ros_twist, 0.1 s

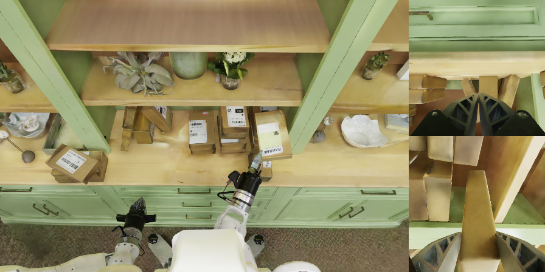R 464 -216 215, 87 -44 22, -13 22 97, 38. L 347 266 72, 91 -2 -40, 2 100 1, 0. Camera -3 3 1085, 54 0 -84, -1 -100 -1

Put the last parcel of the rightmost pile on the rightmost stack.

right_twist: {linear: {x: 0.124, y: 0.017, z: 0.017}, angular: {x: 0.14, y: 0.26, z: -0.02}}
right_gripper: {position: 0.000}
left_twist: {linear: {x: 0.000, y: 0.000, z: 0.000}, angular: {x: 0.00, y: 0.00, z: 0.00}}
left_gripper: {position: 0.000}
